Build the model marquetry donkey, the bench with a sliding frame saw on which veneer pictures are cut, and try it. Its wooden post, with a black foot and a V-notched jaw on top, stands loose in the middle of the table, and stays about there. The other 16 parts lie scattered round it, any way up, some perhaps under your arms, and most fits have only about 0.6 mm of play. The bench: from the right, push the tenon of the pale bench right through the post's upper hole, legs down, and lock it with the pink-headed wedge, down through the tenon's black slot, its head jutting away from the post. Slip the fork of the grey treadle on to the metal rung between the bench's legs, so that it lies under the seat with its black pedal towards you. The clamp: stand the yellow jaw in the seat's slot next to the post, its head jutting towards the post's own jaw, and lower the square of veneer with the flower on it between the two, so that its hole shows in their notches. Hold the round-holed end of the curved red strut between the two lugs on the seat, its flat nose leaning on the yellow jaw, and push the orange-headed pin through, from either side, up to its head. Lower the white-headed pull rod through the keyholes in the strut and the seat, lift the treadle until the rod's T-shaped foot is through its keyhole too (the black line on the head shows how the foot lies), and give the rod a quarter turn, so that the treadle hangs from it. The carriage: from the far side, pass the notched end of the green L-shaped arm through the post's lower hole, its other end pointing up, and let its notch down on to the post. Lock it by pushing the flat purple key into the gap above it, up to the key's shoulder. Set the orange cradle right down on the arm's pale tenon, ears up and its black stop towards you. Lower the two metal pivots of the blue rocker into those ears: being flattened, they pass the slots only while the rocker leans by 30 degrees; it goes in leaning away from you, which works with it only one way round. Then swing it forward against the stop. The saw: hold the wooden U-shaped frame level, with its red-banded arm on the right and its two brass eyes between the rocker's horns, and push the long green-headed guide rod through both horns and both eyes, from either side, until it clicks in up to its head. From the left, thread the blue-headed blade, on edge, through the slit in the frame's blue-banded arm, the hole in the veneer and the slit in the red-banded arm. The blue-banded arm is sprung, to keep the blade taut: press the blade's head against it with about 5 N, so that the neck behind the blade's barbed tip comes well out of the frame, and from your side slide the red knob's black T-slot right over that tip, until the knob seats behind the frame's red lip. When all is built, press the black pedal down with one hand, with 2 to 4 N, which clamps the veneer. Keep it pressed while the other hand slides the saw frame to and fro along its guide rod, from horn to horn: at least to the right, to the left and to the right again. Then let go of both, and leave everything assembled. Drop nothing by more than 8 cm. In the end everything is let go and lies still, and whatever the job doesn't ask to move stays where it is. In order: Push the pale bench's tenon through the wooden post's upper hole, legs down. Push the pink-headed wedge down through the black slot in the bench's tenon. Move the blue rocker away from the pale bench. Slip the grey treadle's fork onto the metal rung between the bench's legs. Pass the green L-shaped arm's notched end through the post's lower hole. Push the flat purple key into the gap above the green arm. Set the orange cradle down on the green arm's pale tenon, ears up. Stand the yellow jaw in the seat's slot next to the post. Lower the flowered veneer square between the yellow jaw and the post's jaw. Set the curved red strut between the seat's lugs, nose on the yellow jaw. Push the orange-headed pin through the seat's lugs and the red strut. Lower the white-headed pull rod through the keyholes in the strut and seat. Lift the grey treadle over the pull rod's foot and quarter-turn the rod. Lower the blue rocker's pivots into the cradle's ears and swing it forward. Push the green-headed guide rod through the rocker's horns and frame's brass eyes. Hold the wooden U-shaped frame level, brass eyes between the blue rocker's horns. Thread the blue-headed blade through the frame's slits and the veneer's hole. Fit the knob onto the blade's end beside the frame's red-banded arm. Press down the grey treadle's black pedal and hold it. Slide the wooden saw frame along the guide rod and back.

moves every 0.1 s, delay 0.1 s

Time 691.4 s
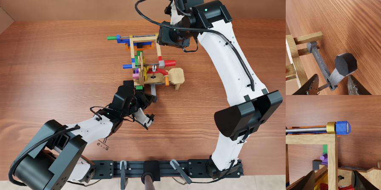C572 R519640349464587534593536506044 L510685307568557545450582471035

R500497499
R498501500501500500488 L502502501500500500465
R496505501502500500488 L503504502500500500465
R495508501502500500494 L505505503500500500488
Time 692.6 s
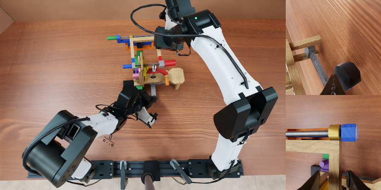C572 R515648351463586536593536508032 L514688309569557545450582473000

R499505502 L499505501
R499506502 L498505501
R499507502 L498505501
R499508501 L498506501
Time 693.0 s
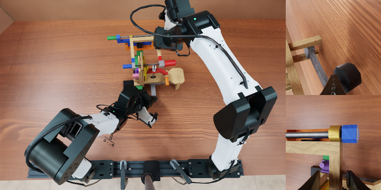C572 R515648351463586536593536508032 L514688309569557545450582473000

R499507501 L498506500
R500506501 L498506500
R500506501 L497506500
R500505501 L497507499
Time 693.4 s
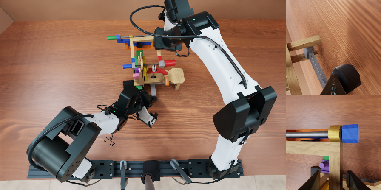C572 R515648351463586536593536508032 L514689310569556545450582474000

R500505501 L497506499
R500505501 L497506499
R500505501 L496506498
R500504501 L496506498
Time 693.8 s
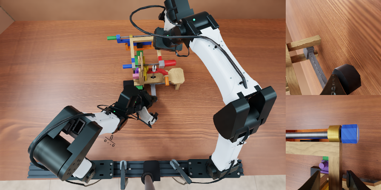C572 R515649351463586536593536508032 L514689310569556545450583474000

R499504501 L496506498
R499504501 L496506498
R500504501 L496506498
R500503501 L496505498
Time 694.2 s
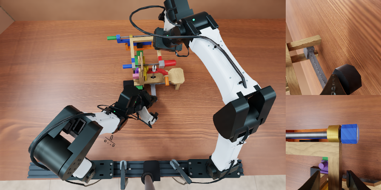C572 R515649351464586536593536507032 L515689310569556545451583474000

L496505497
L496505498
L497505497
L497505497
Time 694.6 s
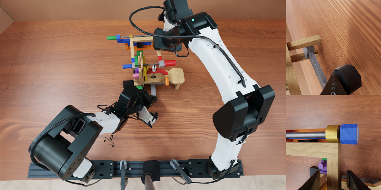C572 R515650351464586535593536507032 L514689310569556546451583473000

L497505497
L498504497
L498504498
L498504498
L498504498
L498504498
L498503498
L498503498
L499503498
L499503498
L499502499
L499502499
hold
L500502500
L500503500
L500504499
L500505499
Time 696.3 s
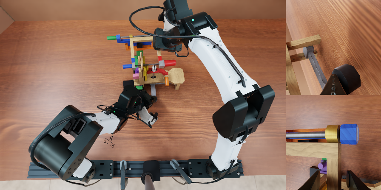C572 R515650351464586535593536507032 L514690310569555546451583473000

L500505499
L499505499
L499506499
L499505499
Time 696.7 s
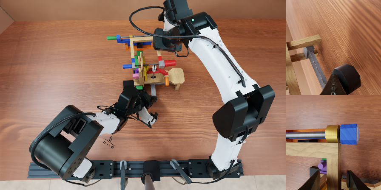C572 R515650351464586535593536507032 L514690310570555546452583473000

L499505499
L500505499
L500505499
L499505499
L499505499
L499505499
L500505499
L500505499
L499505499
R494499499500500500486 L500502499
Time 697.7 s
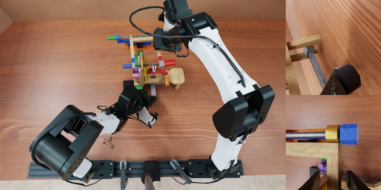C572 R515650351464586535593536507032 L514690310570555546452584474000

R488499499500500500486 L500499500
R483499499501500500493
R481499497
R485498497
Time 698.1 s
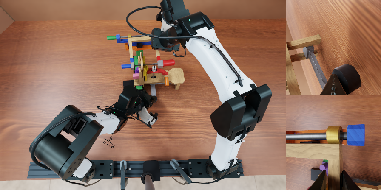C572 R511650351465586536593535507018 L514690310570555546452583473000

R486498498
R488498499
R487498498
R489498498
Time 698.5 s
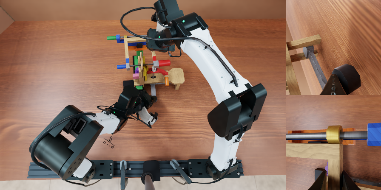C572 R508650351464586536593536507018 L514690310570555546452583473000

R490498497
R491498497
R490497497
R489498497
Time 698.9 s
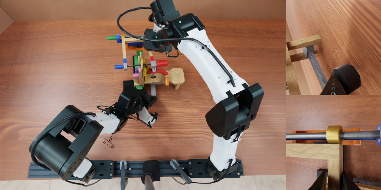C572 R506650351464586536593536507018 L514690310570555546452583473000

R492498497
R495498497
R497498497
R497498497
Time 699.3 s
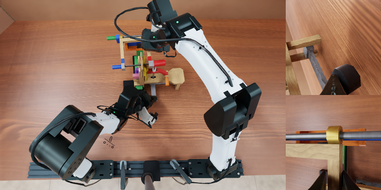C572 R504650351464586537593536507018 L514690310570555546452583473000

R497498497
R497499497
R498499498
R498499498
R498499498
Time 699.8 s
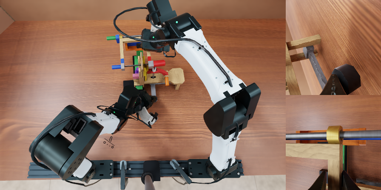C572 R504650351465586537593535507018 L514690310570555546452583473000

R499499499
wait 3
R507500500
R515500501 L500500500
R522500501
R526500500
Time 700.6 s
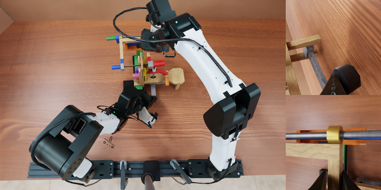C572 R505651351465586536593535507018 L514690310570555546452583473000

R523497500
R524495500
R523494500
R523494500
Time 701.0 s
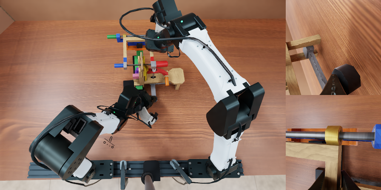C572 R509651351464587535593536507018 L514690310570555546452583473000

R523494500
R520494499
R519494499
R518495499
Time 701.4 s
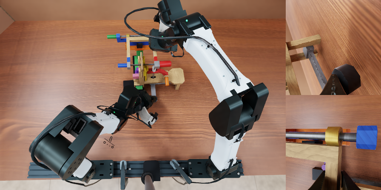C572 R511651351464587534593536507018 L514690310570555546452583473000

R519495500
R520495500
R518495499
R516495499
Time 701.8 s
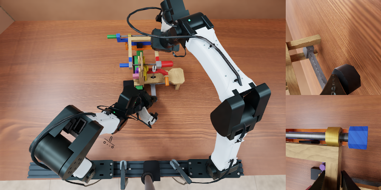C572 R513651352463587534593536508018 L514690310570555546452583473000

R514494499
R513494499
R513494499
R513494499
R511495499
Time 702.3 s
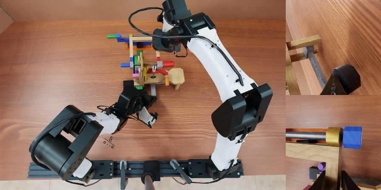C572 R515651351464586535593536507018 L514690310570555546452583473000

R506496500
R503498500
R502499500
hold
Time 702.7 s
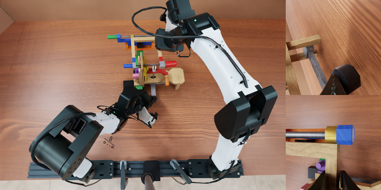C572 R516650351464586536593536508018 L514690310570555546452583473000

hold
R493500500
R486500499
R479499499
R475499499
R475499500
R476502500
R477505500
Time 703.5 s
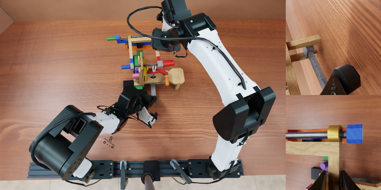C572 R512648350464585538593536508018 L514690310570555546452583473000

R477507501
R477509501
R481510501497500500500
R482511500497500500500
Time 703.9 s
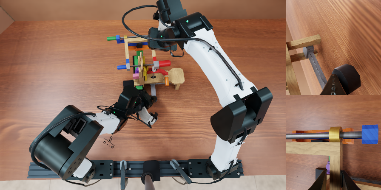C572 R509647351464585538593536508018 L514690310570555546452583473000

R482511500497500500500
R480511500497499500500
R479511500497499500500
R481511500497499499500
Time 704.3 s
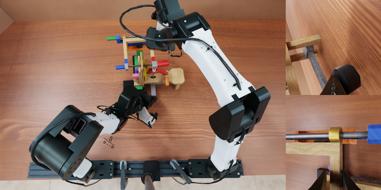C572 R508647351464585538593536508018 L514690310570555546452583473000

R483512499497500499500
R485512500
R486512500497499500500
R486512500497499500500
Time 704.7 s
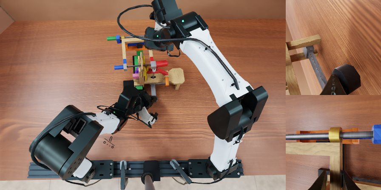C572 R507647350465585538593535507018 L514690310570555546452583473000

R486512500497499500500
R489511499
R493507499
R497501500
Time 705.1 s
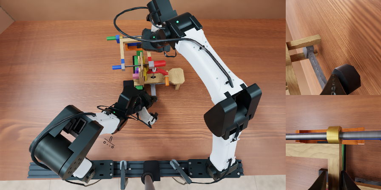C572 R504650351465587536594534507018 L514690310570555546452583473000

R498498500
R499497500
R499498500
R499498500
R499498500
hold
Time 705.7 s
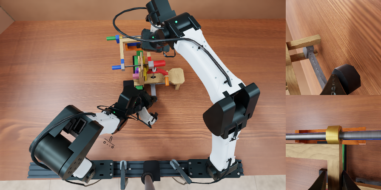C572 R504650351465587536594535507018 L514690310570555546452583473000

hold
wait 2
R507501500
R515500501
R522501501
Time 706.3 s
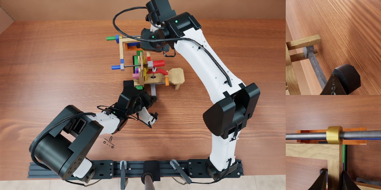C572 R504650351464586536593536507018 L514690310570555546452583473000

R526501500
R524499500
R525496500
R525495500502501498500
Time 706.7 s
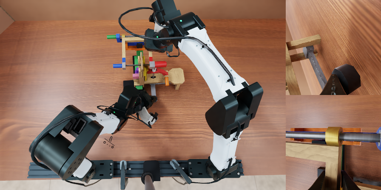C572 R507651351463586534593537508018 L514690310570555546452583473000

R525496500502501498500
R524496500502501498500
R521496500502501498500
R519496500502501498500
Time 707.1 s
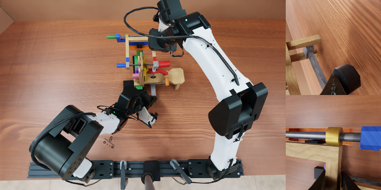C572 R511651351462586534592537508018 L514690310570555546452583473000

R520496500502501498500
R521496500502502498500
R522496500502502497500
R520496500502502497500
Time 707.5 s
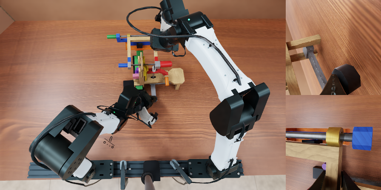C572 R512651352462586533592538508018 L514690310570555546452583473000

R518496499502501497500
R517496499502502498500
R517496499502502498500
R516496499502502498500
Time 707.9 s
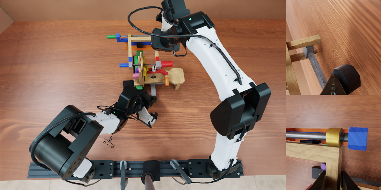C572 R513651352462586533592538508018 L514690310570555546452583473000

R515496499502502498500
R513496500502502498500
R507496500
R504497500
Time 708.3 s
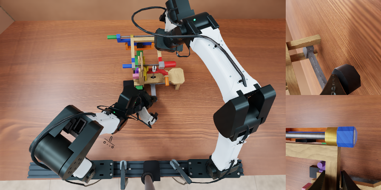C572 R516650351463586534593537507018 L514690310570555546452583473000

R503499501
R502500501
hold
hold
R501500501500500499514
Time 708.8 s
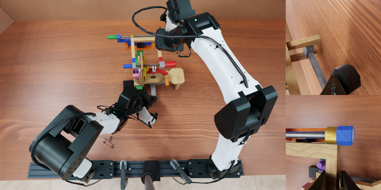C572 R516650351463586535593537508018 L514690310570555546452583473000

R501501501500500499514
R499500500500500500507
R497500499
R497500499
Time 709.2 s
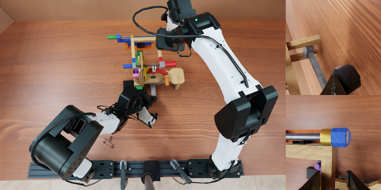C572 R517650352465586536593535507032 L514690310570555546452583473000

R497500499
R497500499
R497500499
R501490496 L496492497
R506479494 L491484495
R514468489505498502500 L481474491499498497500
R520456490513496504500 L473465490499497493500
R517466491511496504500 L483466497502498491500
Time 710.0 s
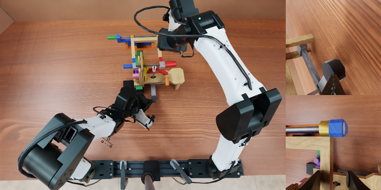C572 R521643348464585538593535509032 L505692303564565542448576462000

R508483494505496502500 L503460509508501489500
R499503497500497501500 L513464512508503490500
R497512499497498501500 L513467511508503491500
R498511499497498501500 L513467512509503491500
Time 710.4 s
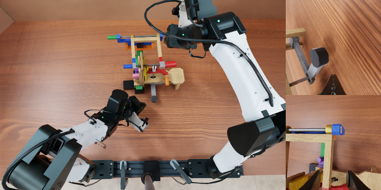C572 R524637347463582543593536512032 L503690302564563543450577460000

R497507500 L512467512509503491500
R498507500 L511471512508502493500
R499507501 L508479510505502495500
R500507501 L506485508504501497500
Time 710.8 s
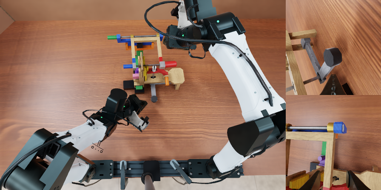C572 R523637346461581542592537514032 L505684304569557544454582465000

R501507501 L504491505503500498500
R501506501 L502496503
R500504501 L501499502
hold
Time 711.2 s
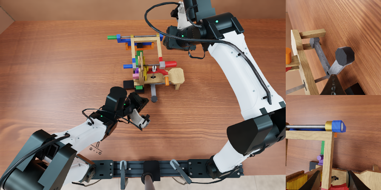C572 R523639347461582541592537513032 L506682305570555545456584467000

hold
R508500492508498501538 L492495500496497495540
R517500483515495502538 L483488499492493489540
R526497469519493503517 L477484497488491484540
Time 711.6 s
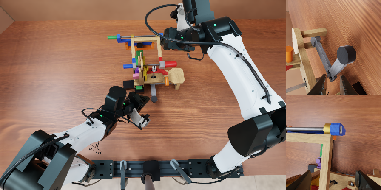C572 R525644346460580545591537516069 L504679308571552548461585465038

R528485465524492505500 L476489490485492482531
R526484464525490505500 L477495486482492481521
R524492464523489505500 L478495485481493480507
R522497465522489504500 L479493486481493479500
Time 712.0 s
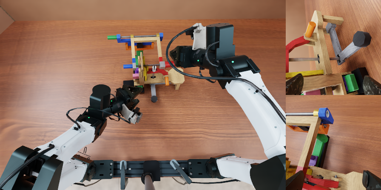C572 R536643336452562562588536532069 L495672308574543552483586453069

R520498464522488504500 L480493486482493479500
R517496465523488504500 L480493486481493479500
R516496466524488504500 L480494486481493479500
R514498467523488503500 L480493486481493479500
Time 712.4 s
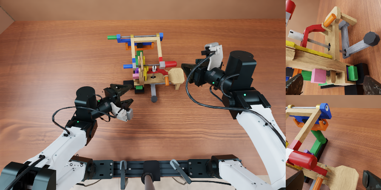C572 R545644326445542572584529547069 L487666308577533555507581442069

R513499468522488503500 L480494486481493478500
R513499468523488504500 L480494486481493478500
R513499467523488504500 L480495486480494478500
R511502462521487503500 L481495485480494478500
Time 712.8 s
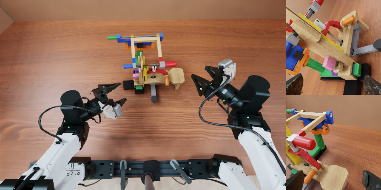C572 R553645318440519578580516558069 L479660308577524560530569434069

R509503458519486502500 L481494486480494477500
R504503459515486501500 L481495486480494477500
R499504462511486500500 L481496487480494477500
R494503474505489500500 L482496487480494477500
